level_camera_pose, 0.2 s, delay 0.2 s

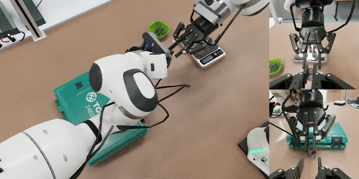R 156 611 452, -74 44 -51, -56 1 83, 35. L 130 594 434, 73 47 50, 56 0 -83, 14. Camera 810, 1 90 43, 100 -1 0
R539653363426544449444501583035 L533649359573547550556500417014

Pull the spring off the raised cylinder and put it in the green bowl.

R534656360426544449444500583032 L532649359573547550556501417000
